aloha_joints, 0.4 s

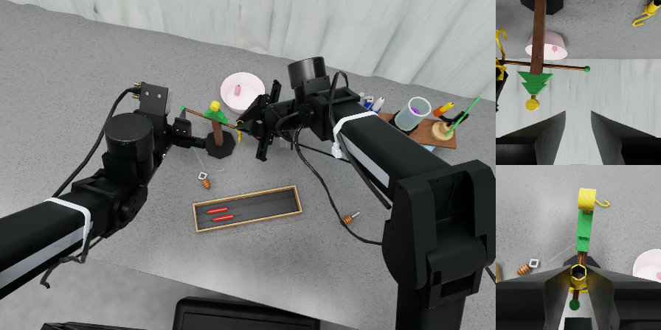R joints 22 132 98 -24 -41 129, 455 54 146, 10 76 -64, 99 -11 1, 14. L joints -12 93 38 31 -4 -2, 437 179 200, 89 -11 -44, 12 99 0, 31. Camera 133 12 743, 36 2 -93, 11 -99 2
[-0.202, 1.615, 0.666, 0.535, -0.069, -0.037, 0.37, 0.377, 2.297, 1.710, -0.422, -0.723, 2.255, 0.17]

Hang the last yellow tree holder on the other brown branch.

[-0.197, 1.615, 0.669, 0.533, -0.061, -0.034, 0.38, 0.377, 2.297, 1.710, -0.422, -0.723, 2.255, 0.31]
